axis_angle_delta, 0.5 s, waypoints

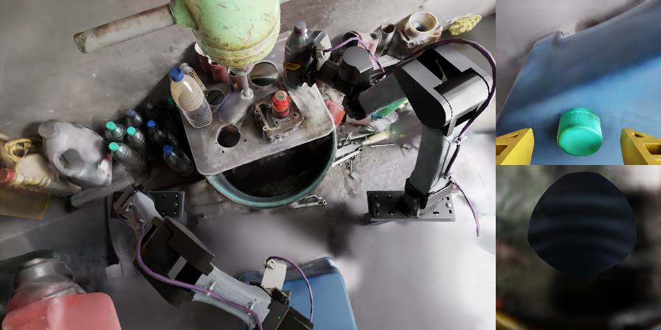R 395 -64 126, 61 79 -8, 79 -61 1, 68. L -239 16 -70, 0 4 -100, -21 -98 -4, 56. Camera -126 -9 812, 29 10 -95, 2 -100 -9

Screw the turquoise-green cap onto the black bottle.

right rotation: 0.40 -0.42 0.81 0.1; gripper: 5.9
left position: -0.1 -0.3 -0.6; rotation: -0.80 0.59 -0.11 0.7; gripper: 5.6
